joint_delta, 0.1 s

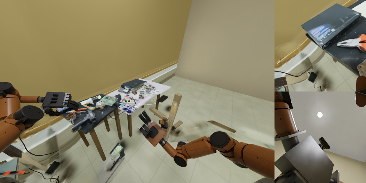R joints 139 -84 -31 43 -74 -83 136, 474 -105 198, -36 0 93, -15 -99 -6, 102, tips -93 -61 159, -142 -169 148, -118 -190 145, -37 -90 42, -19 -109 35. L joints 21 50 -140 -42 -52 114 101, 666 627 97, 19 22 -96, 79 -62 1, 95, tips -93 65 156, -136 165 151, -112 185 148, -36 90 43, -18 109 35. Torso joints 417. Base. Camera 91 -1 657, 85 0 -53, 0 -100 0

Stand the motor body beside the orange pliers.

R500500500500500500500499t500500500i500500500m500500500r500500500l500500500 L490498506492497507486499t500501500r500500500l500500500 B500500500
